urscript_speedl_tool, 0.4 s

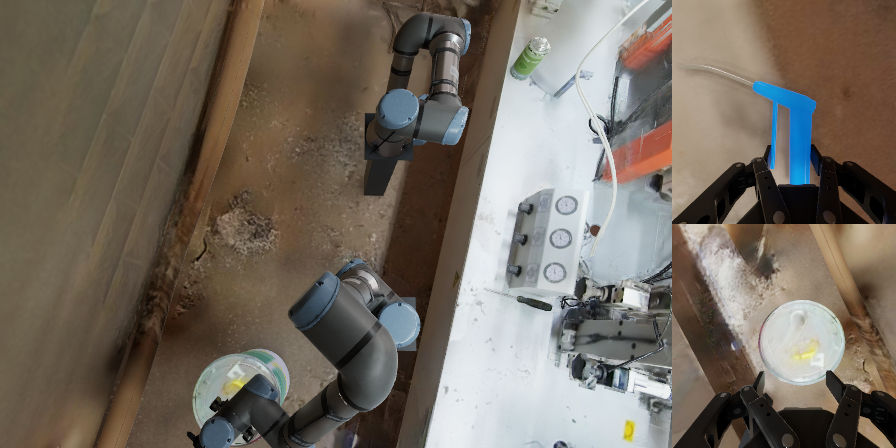R -285 1402 -284, -6 100 -7, -76 0 65, 88. L 358 2015 839, 0 100 0, 83 0 -56, 59. Camera 1435, 0 98 20, 100 0 0

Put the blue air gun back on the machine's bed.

speedl(in_tool([0.000, 0.000, 0.000, 0.00, 0.00, 0.00]), a=5) # right
rq_move(0) # right
speedl(in_tool([0.001, -0.001, -0.048, 0.00, 0.00, 0.00]), a=5) # left
rq_move(200) # left
